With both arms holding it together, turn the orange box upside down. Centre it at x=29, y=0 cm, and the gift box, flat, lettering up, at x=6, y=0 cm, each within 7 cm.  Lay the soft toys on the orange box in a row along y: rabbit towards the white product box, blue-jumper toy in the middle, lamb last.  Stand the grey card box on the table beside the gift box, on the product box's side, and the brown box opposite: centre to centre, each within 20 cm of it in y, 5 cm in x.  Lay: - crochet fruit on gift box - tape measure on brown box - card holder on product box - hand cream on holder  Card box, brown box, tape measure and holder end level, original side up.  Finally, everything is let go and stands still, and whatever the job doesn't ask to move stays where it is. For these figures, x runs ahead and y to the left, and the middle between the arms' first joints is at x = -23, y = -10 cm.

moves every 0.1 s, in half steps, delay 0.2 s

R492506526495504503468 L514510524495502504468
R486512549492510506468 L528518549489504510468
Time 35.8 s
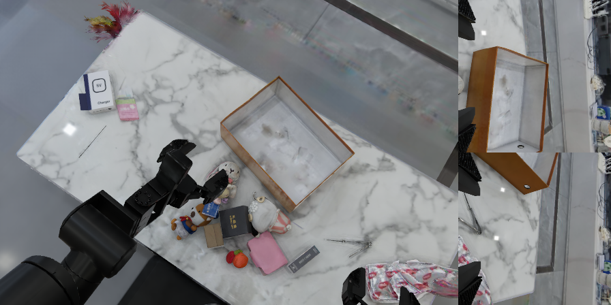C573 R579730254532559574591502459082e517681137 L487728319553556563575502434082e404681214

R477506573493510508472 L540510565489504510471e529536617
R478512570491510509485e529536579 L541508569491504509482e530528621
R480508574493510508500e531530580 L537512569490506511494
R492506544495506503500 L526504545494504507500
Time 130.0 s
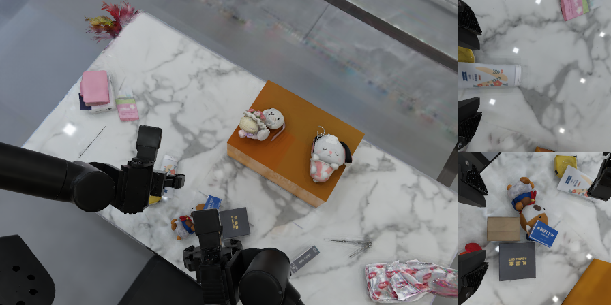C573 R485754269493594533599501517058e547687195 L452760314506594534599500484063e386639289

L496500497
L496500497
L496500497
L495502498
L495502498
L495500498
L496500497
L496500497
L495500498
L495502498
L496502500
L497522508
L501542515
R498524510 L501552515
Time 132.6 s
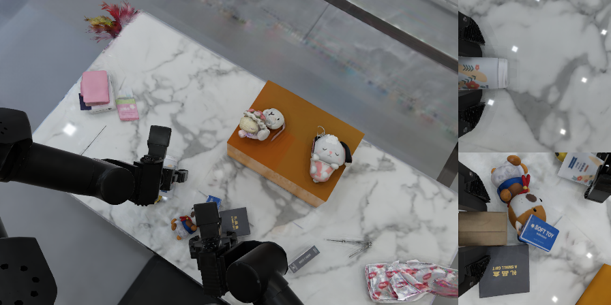C573 R485771275494594534599500516042e545685201 L454779321506594534599500483041e397650292

R497454499 L496458495
R495428504 L496436502
R495418503 L498424505
R495432504 L502434508e466468489
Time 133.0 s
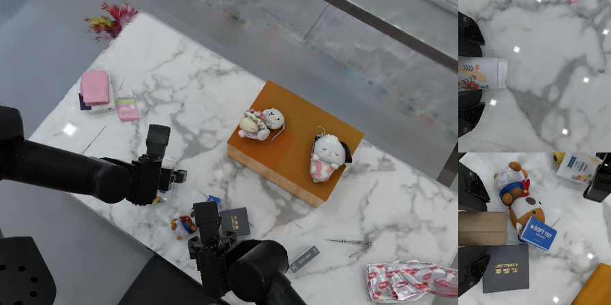C573 R485765274494594533599501517042e545685201 L453774320506594533598500483041e394647292

R495448504e511492510 L501450506e474478488
R496474502e511494510 L499474503
R500490504 L496492502
hold
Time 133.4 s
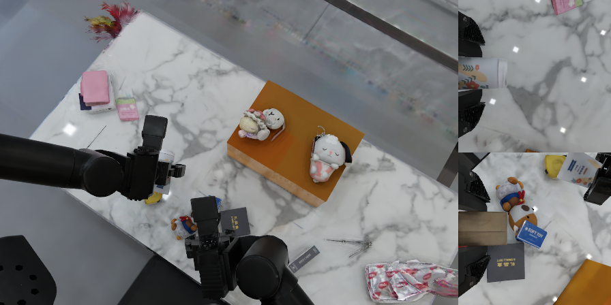C573 R485753275493594533599502516042e547684202 L454762321506594533598500483041e388642290

L496500500
hold
hold
hold
hold
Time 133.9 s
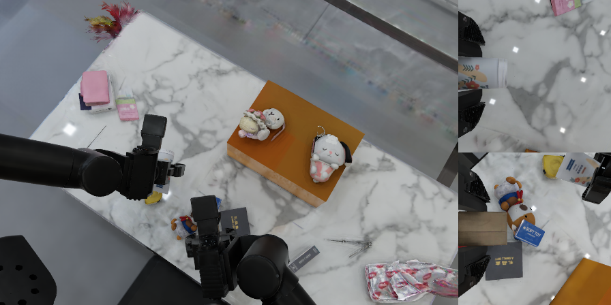C573 R485752275493594534599501516042e548684202 L453762321506594533599500483041e388641290

hold
R521500501500508500490 L483486519500496500490
R542500505500514500490 L463474539500494500490
R549502506500516500490 L455478559502492499490
R543500506500514500490 L456488561502490499490
R539498504500514500490e527494492 L453492560502490499490
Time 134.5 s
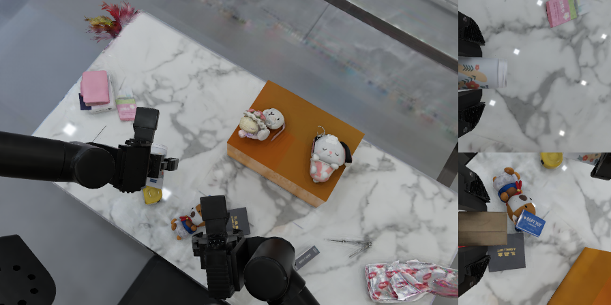C573 R490753275496594534599501510042e550684200 L448759325505594533599500486041e386638289

R529498504500510500490e524492500 L470494541
R534498506502508499490 L470496539503496501490
R541498507500512500490 L464498546500494500490
R553500508500516500490 L451496561500492500490
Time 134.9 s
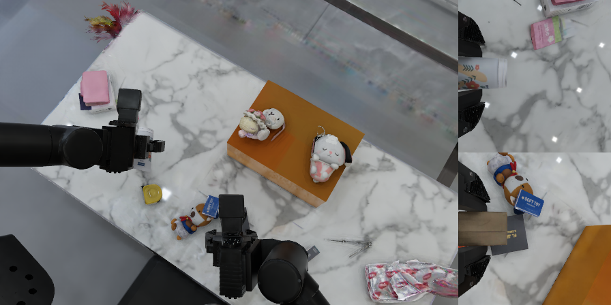C573 R497753276498594534600501502042e554683198 L440758335503594534600500491041e384635289

R531498505500512500490 L470496543
R532500502500512500490 L470496541502494499490
R537500504501514502490e522494490 L463498548502492499490
R554502506500516500490e528492489 L451496561502492499490
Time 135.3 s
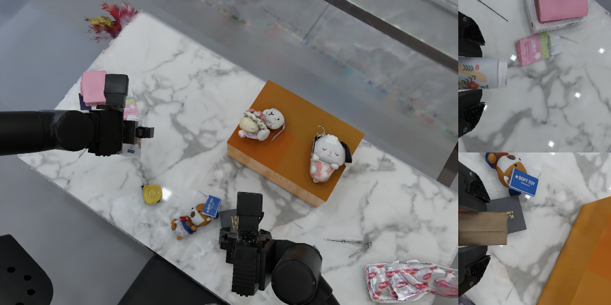C573 R506752277502594534600501493042e558683196 L432758343501594533600500495041e383634289

R535498508502510499490 L472498540
R528504507502512499490 L474498539500494500490
R531510505500514500490 L467500547499494498490
R538516502498516501490 L456496561502492499490
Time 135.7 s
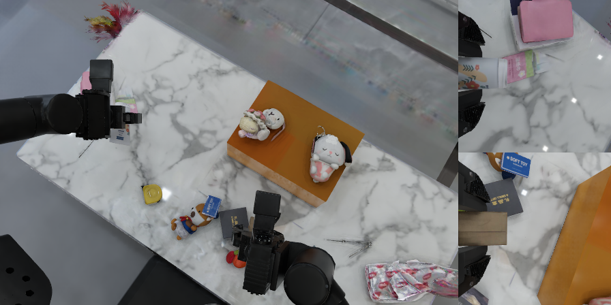C573 R513753277505594534599501483042e561682194 L424758352500594534600500500041e384633289

R526510503500512500490 L472496540
R521516503500512500490 L478498537502496499490
R521526501500516500490 L468500548499494498490
R525530501500518500490 L455496559500492500490
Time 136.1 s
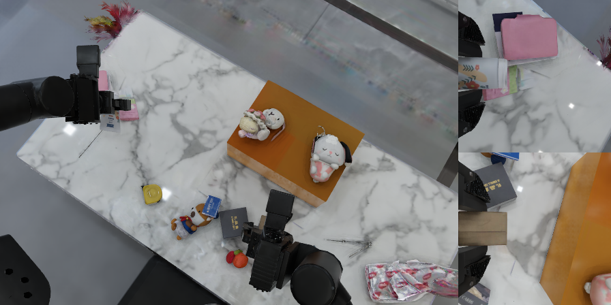C573 R519755278508594533597501474042e562682192 L416758361498594534600500504041e386634291

R513520500499510503490e504498498 L475494541502494499490e512518503
R507520501500508500490e501500502 L476498538502494499490e515522504
R505526502501508497490 L465504543500494500490
R497528499500508500490 L459502548500492500490
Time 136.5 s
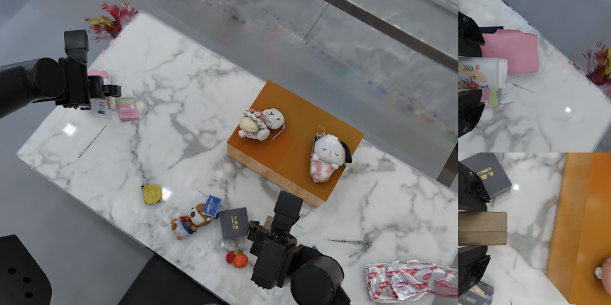C573 R523760278511594532594501465042e561683190 L409757370497594534600500508041e389637293

R496524495498506501490 L474498539502494499490
R498522496498506501490 L483506530
R497522499 L489516523500496500490
R497520499500504500490 L490520516
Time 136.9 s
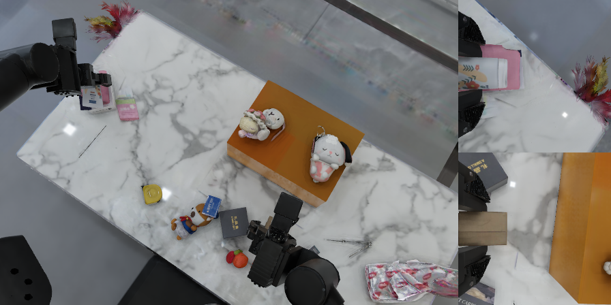C573 R523765278513594532592501460042e559684190 L401758378496594534599500513041e395641295

R497516499 L493516512
R497512499 L493508508
R499510498 L498508505
R499510498 L504514503
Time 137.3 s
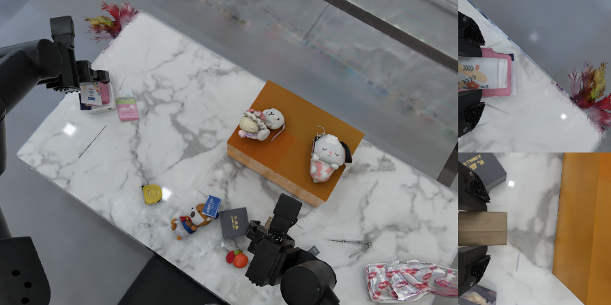C573 R523768278514594532591501458042e557684190 L399761381495594533599500515041e402646298

R497512499 L504516500
R497512499 L501516497
R497510499e505496506 L501516497
R499506498500502500515e507496506 L501510497500500500520
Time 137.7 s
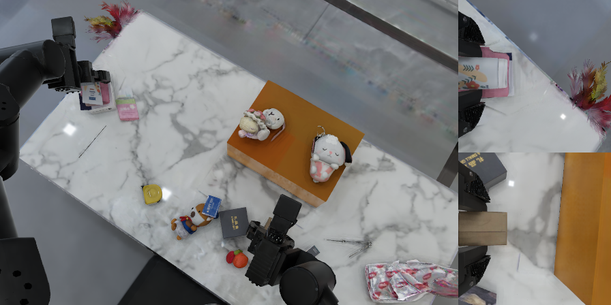C573 R523770278514594532591501458042e557685191 L399763382495594534599500515041e405648298

R504502503500500500515 L503504496500500500520
R504500503500500500513 L499502498500500500518
R504500503500500500506 L500500500500500500509
hold
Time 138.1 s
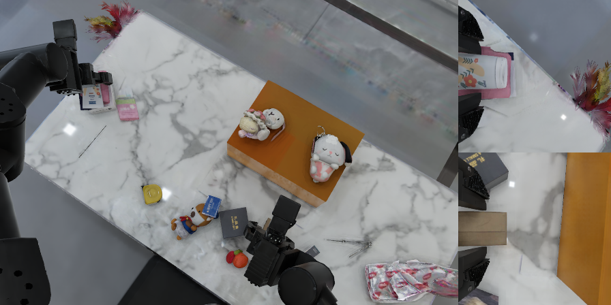C573 R523771278514594531590501457052e558684191 L399765381495594534599500515054e407649298

hold
hold
hold
hold
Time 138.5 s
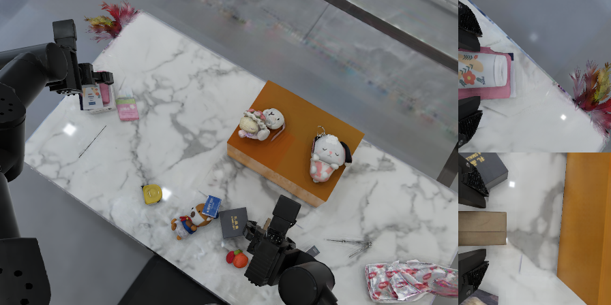C573 R523771278513594531590501457055e558684191 L399765381495594534599500515059e405648298

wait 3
R497468495 L501474497
R495436489 L503450492
R485434487503490501500 L512436479501504497513
R477446480503480501500 L529438462501510497513
R484470481500474500500 L540460448499516498510
R487486491500468500500 L542480443499518498505
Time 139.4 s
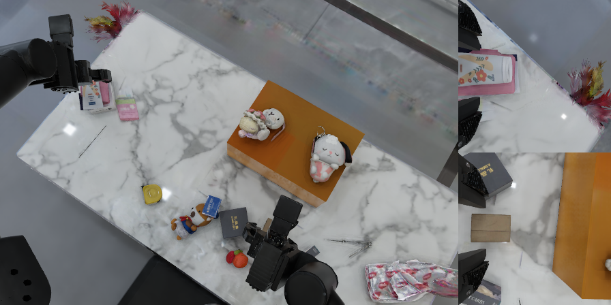C573 R522761276512594532592501461055e562683190 L401755378495594534599501513064e394640295

R496496495500474500500 L533492453500514500500
R496498495502476499500 L528498451498514501500
R494498492502474499500 L535504444498518501500
R494498492499474498500 L534506446498518501500
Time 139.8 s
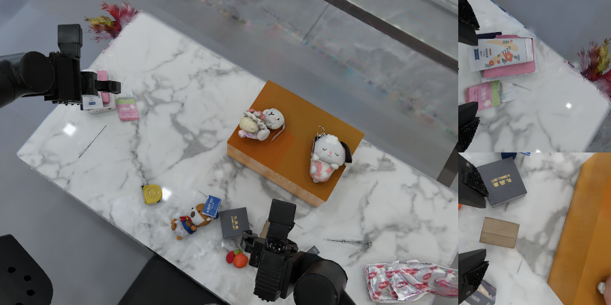C573 R520758274505594534598502480055e567680190 L409750368500594534600500502072e384633290

R495498494499474498500 L534506446498516501500
R492500493500472500500 L537504443499518503500
R494500492500474500500 L535506444498518501500
R493500490502474499500 L536506445498516501500
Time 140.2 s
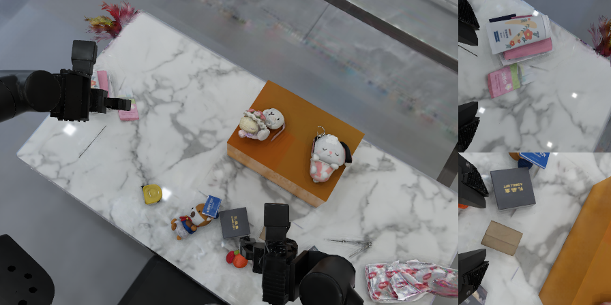C573 R518758272499594534600502499055e570677192 L417751358504594533599500489072e381630288

R493500490502472499500e510492506 L535506444500518500500
R492502488499474498500e506492508 L536506445498518501500
R492500493500474500500 L533506444498516501500
R489500492500472500500 L540504444500518500500
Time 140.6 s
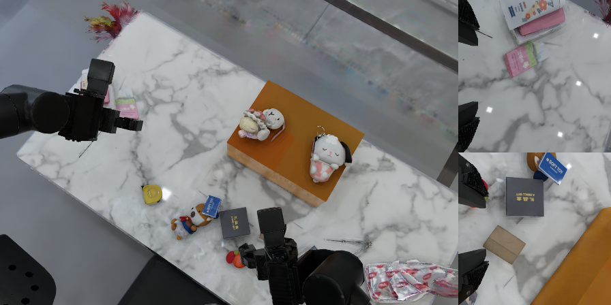C573 R517758270492594533598501519055e574674194 L425751347507594532597500476072e379628286

R493502490499476498500 L533506444498516501500
R493502490500474500500 L533506444498516501500
R490502489500470500500 L537504443498518501500
R495502489501474497500 L536504445498518501500
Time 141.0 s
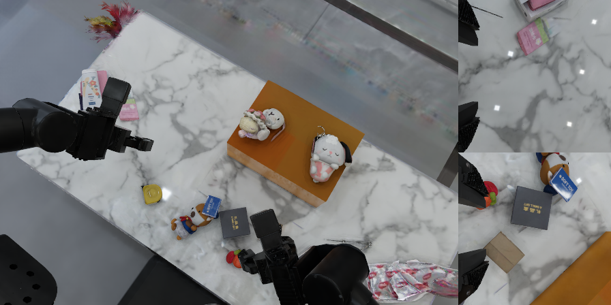C573 R515758269486594531593502537055e576671197 L433752336511594531594500465072e378628285

R490502489501474497500 L537504447498518501500
R490502487500472500500 L542506440498518501500
R492502488500474500500 L540506444497518499500
R495502489500474500500 L540506444497518499500
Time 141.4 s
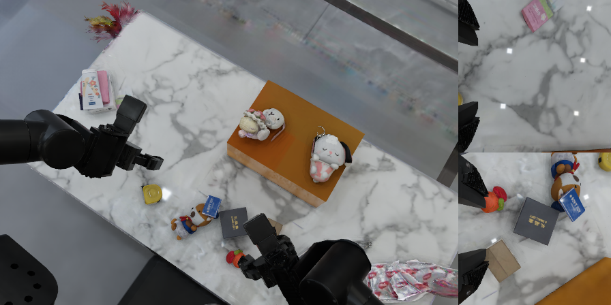C573 R513759267480594528584501554055e578668200 L441752326514595529588501453072e379629285

R491502486500472500500 L541506441498518501500
R493502490499474498500 L541506441498518501500
R492502488499474498500 L539506442498518501500
R490502489502472499500e506484513 L541506441497518499500e505526497
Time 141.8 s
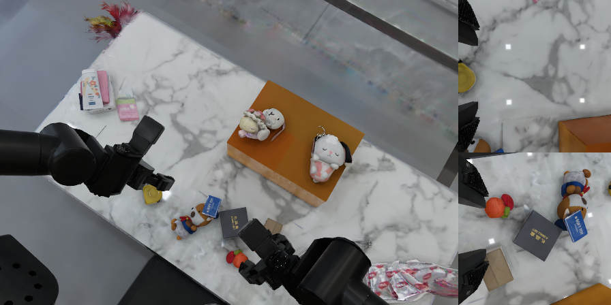C573 R512759265475594524572502570055e581663203 L450753315518595526582501442072e380631286

R490502487500474500500e505486511 L540506444497518499500e505528496
R489502485498474501500 L539504446500516500500
R490502489500470500500 L543504442500518500500
R492504488502474499500 L542504445497518499500
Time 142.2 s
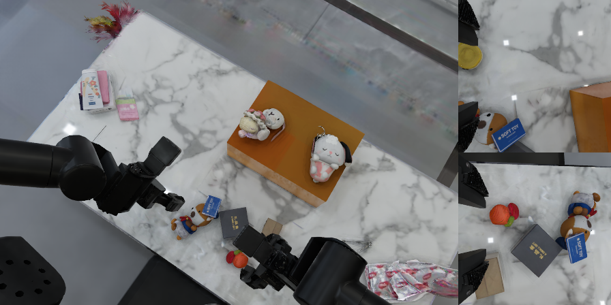C573 R510760262471594518557502582055e582660207 L457754304520595524574501433072e381636286

R492504488500476500500 L534504451497514499500
R492502488500478500500 L530504459498512501500
R495502494502482499500 L525504464498512501500
R494502492500484500500 L522502472499510498500
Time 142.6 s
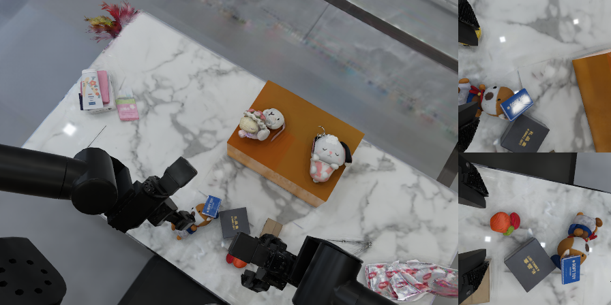C573 R509760261468594513541501591055e583655210 L465754294523595521566501425072e384640287

R495502494500488500500 L515502480500506500500
R498502496500492500500 L511502481500504500500
R497502495500494500500 L511502481499504498500
R496502495500494500500 L508502483498506501500
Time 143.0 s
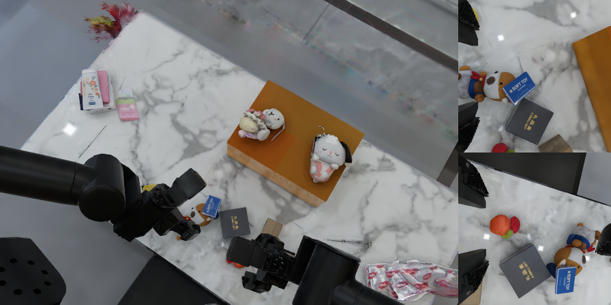C573 R508760260467594510532501595055e583653213 L469754290524595519561501421072e386643287

R496502495500492500500 L508502483
R496502495500492500500 L511500486500504500500
R498502496500494500500 L510502484
R498502496 L506502488
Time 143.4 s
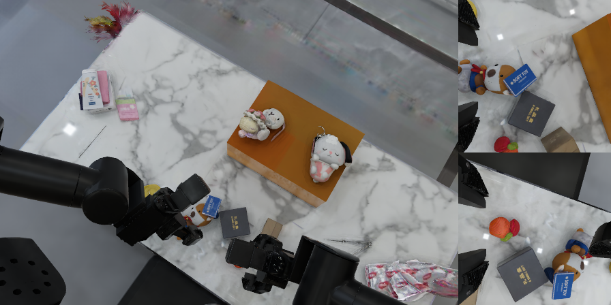C573 R508760259467594509528501596055e583652213 L471755287524595518559500419072e387645287

L503502492
L500502496
L500502496
L500502496
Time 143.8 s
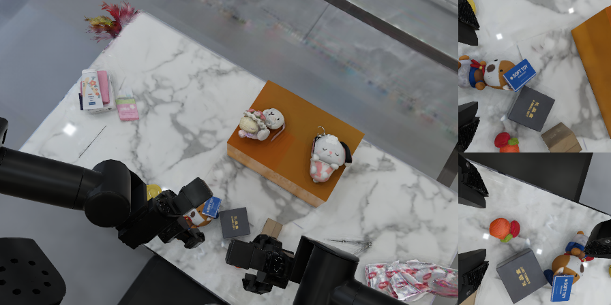C573 R508760259466594508526501596055e583652214 L472755286525595518558500419072e388646288

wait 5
R492516502498500490500 L505524506
R488534503494500483500 L511548510
R478542501494498483500 L513564509
R486550504494500483500 L514566511
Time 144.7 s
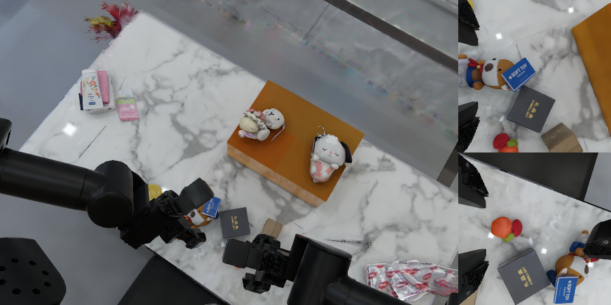C573 R507763259471595507526501597055e580653216 L473758286525595518558501419072e389648288

R487554500496502491500 L513560509
R490554498e471540490 L513552509
R497534495e485530483 L506532504
R490526494 L506526504
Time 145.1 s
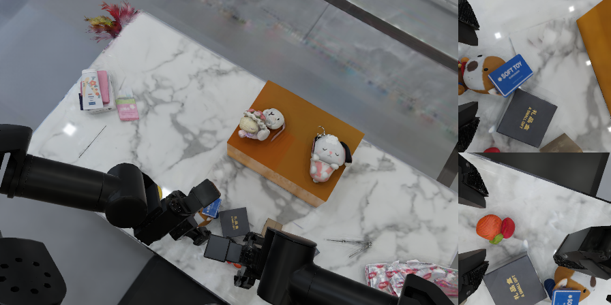C573 R504772261480598505525501597055e569659222 L476770288525595518558500419072e395655287

R492528502 L507530506
R495528498 L506526504
R497516493500500500460 L501512502500502500460
R498506496500500500460 L500504500499502498460
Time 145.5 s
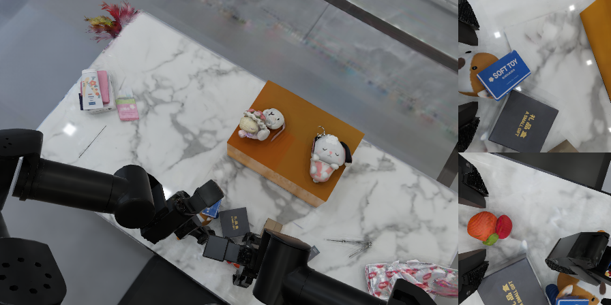C573 R503778261480598505526501597055e566663220 L477776290525595518558500419072e398659287

R498502496498500501460 L500500500498500501460
R498502496498500501471 L498500501500500500460
R498502496500500500472e500508491 L499500503500500500460e497504493
R498500496500500500472 L498500501500500500460
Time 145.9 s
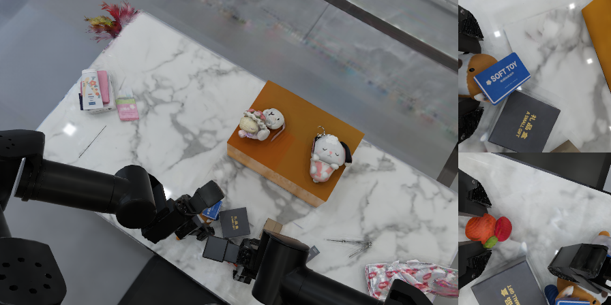C573 R503779261480598504526501597029e566664220 L478777289525595518557500418052e399660287

R497500495
R498488496 L501486502
R498476496 L501474502
R499472503 L501470506
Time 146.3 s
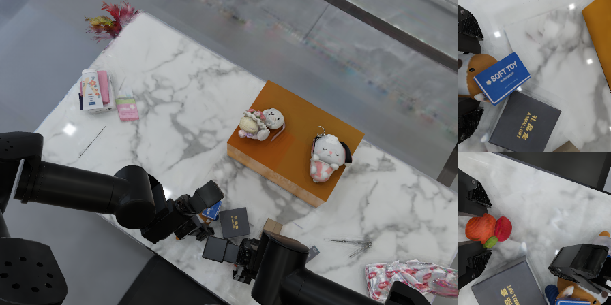C573 R503779260480598504526501597029e566664219 L477777289525595518557500418052e398660286

R500472504 L502472508
R501484502 L501484506
R499494503e503506492 L501494506
Re501508493 L500498504
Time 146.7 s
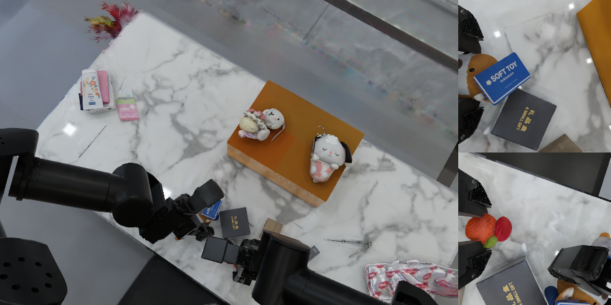C573 R502774260480598504526501597029e567663220 L477773289525595517557500418052e397658286

R496500495 L500498504
R498500496 L500498504
L500498504
L499498503
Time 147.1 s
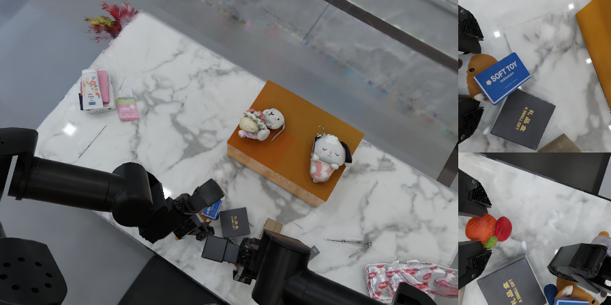C573 R503774260480598505525501597029e568664219 L478772289525595517557500418052e396658287

hold
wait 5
L504472503500496500490
L508444507500492500490
L514430511499492498490
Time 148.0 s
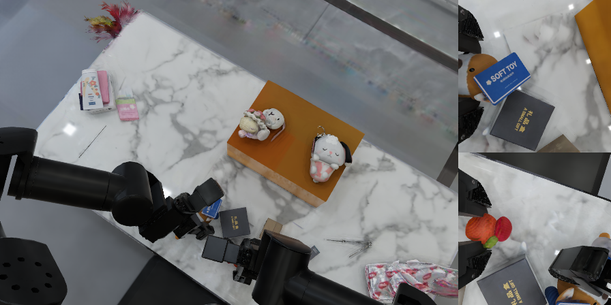C573 R503774260480598504526501597029e568664219 L477771289525595518558500419052e396657287

L514428511500492500490
L514428511502492499490
L518428509501492497490
L513430509499492498490
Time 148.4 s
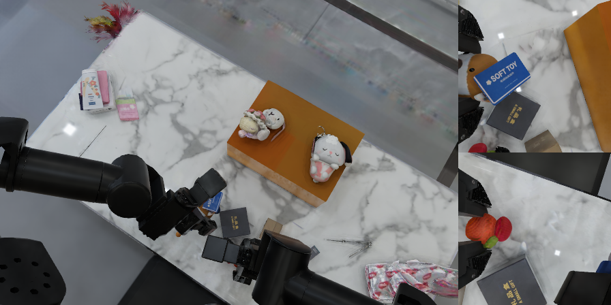C573 R503774260480598504526501597029e568664219 L479757291523595519563500422052e394652289

Re499510489 L514428511500492500490
R498492505500506500490e499514485 L531442523502490499490
R494484507501514502490 L549454534501490497490e524516509
R495480513502516504490 L552462535501490497490
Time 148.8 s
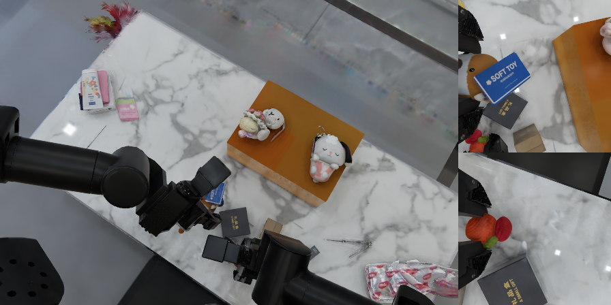C573 R503774260480598504526501596029e568665218 L482743293521596520568500427052e393648290

R497478517502520504490 L556480538501490497490
R497474521504524503490 L558496539499492498490
R495472522504524503490 L563498543500492500490
R494478525502524504490 L563498543500492500490
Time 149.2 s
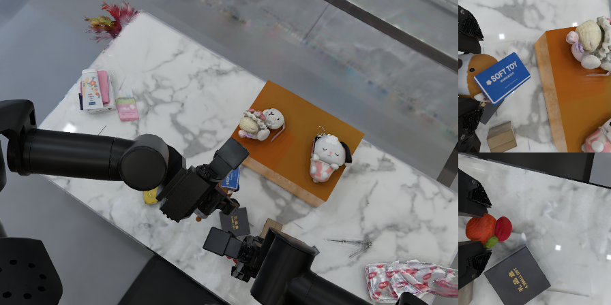C573 R502770263479598508539501592029e568667215 L492738300521595522573500432052e400652293

R494482529502524504490 L566498542499492498490
R494486529504526503490 L563498543500490500490
R494490529504526503490 L563498543502490499490
R493494528502524504490 L564498541501492497490
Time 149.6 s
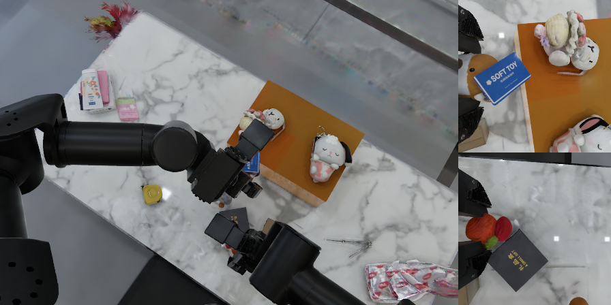C573 R502765268479597513555500584029e565671212 L504738309519595523577500436052e412656296

R495494531502524504490 L562498542499492498490
R497496530501526502490 L562498542500492500490
R497498530501526502490 L563498543500492500490e570510502
R494500529502526504490e475510503 L561500540500492500490e571508500
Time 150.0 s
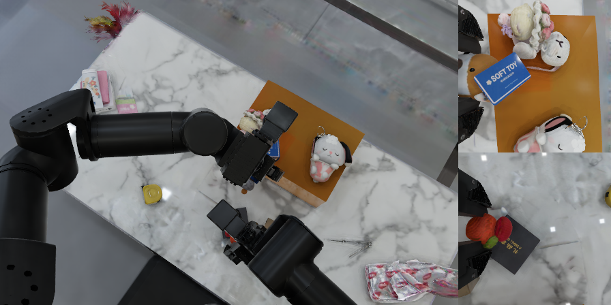C573 R501764274481596519569500573029e560676209 L516737318518595525581500442052e424659298

R496504529502526504490e479508503 L562504542500490500490
R501504530503524501490 L559506541502490499490
R498504523501522502490 L552506535502492499490
R495504513499514503490 L535506523
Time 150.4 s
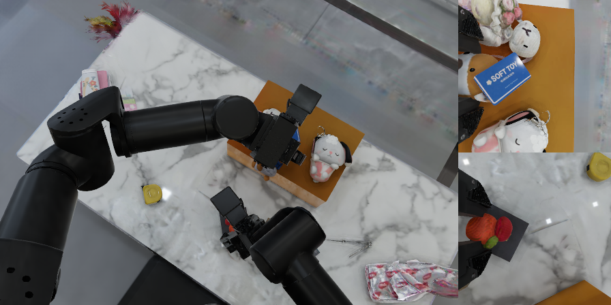C573 R500764280483596524581500559029e554678209 L528738327516595526585500447052e438659298

R499510507501512502490e499498503 L519516511500496500490
R500514504501512502490e504498500 L509528505
R509516505502510499490 L504532500500498500490
R504512505502508499490 L504528498
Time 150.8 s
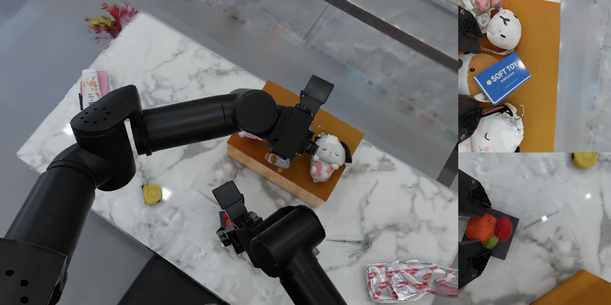C573 R499765283484595526587502550029e551680209 L534740332515595527587500451052e447659298

R500510500 L504520498500498500490
R501510502e509492509 L503516496
R499512503e513488514 L503516496
R511516504 L500520496
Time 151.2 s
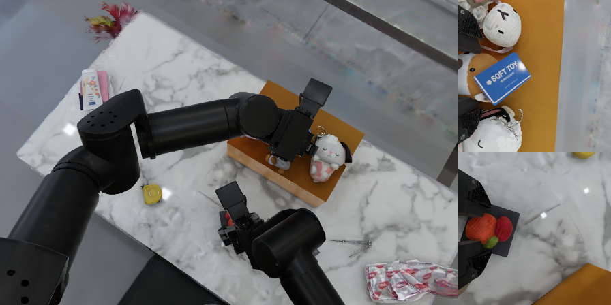C573 R499768283484595527589502545029e551680208 L535744332515595527588500452052e448660297

R508516503 L500520496
R504512503 L502518495
R504506503499502498522 L501512493499502503514
R502502504500502500522 L499508494499500503509
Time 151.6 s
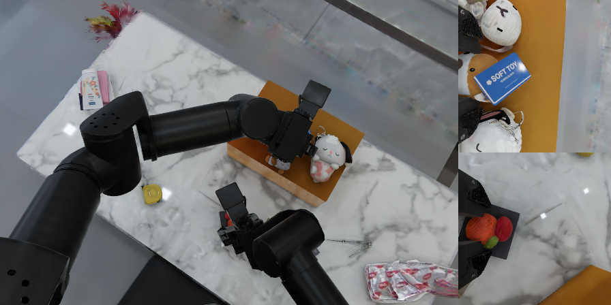C573 R500770283485595527589502545029e552679209 L535747333515595527588500453052e449660296

R501500502500500500519 L500504496500500500507
R502500499500500500508 L501504497
L501504497
L499504498
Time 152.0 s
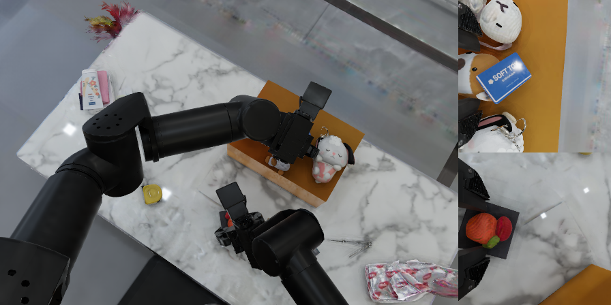C573 R500771283485595527589502545048e551679209 L535747332515595527588500453059e450660296

L499504498
L499504498
L499504498
L499504498
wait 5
R503470492 L496472491
R508438483 L492444484
R510418480503502501500 L492414484
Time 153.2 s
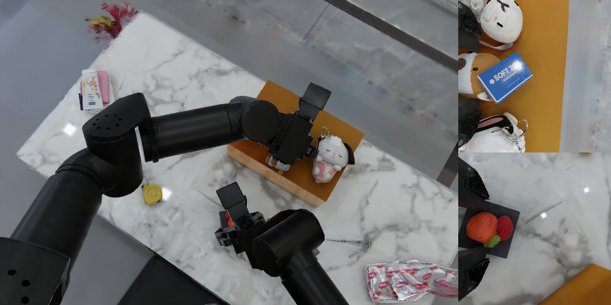C573 R500770283485595527589501545049e552680209 L535747331514595527588500452059e449660296

R510412475504506500500 L491396486
R510446480504518500500e507514463 L471422485499506498500
R512482488507526501500e508512461 L449454486501512497500
R523502487505524497500 L439478489500510500500
